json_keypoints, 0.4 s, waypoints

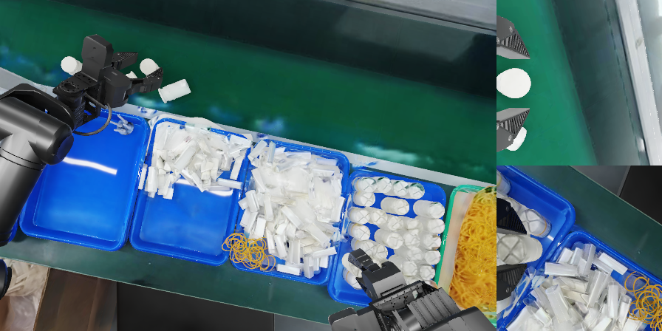R 223 -430 159, -1 1 -100, 93 37 0, 38. L 699 54 82, 55 -33 -77, -53 -85 -1, 64. Camera 424 -180 920, 3 -1 -100, -1 -100 1
{"right": {"points": [223.6, -431.1, 278.9, 195.7, -441.0, 159.0, 249.5, -419.3, 158.7]}, "left": {"points": [633.0, 93.8, 174.0, 676.3, 18.1, 81.5, 720.9, 89.6, 82.2]}}

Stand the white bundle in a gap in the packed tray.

{"right": {"points": [223.2, -431.5, 267.2, 200.8, -439.2, 147.3, 243.7, -421.9, 147.1]}, "left": {"points": [632.2, 93.9, 161.8, 674.4, 17.7, 68.9, 720.0, 90.1, 69.5]}}
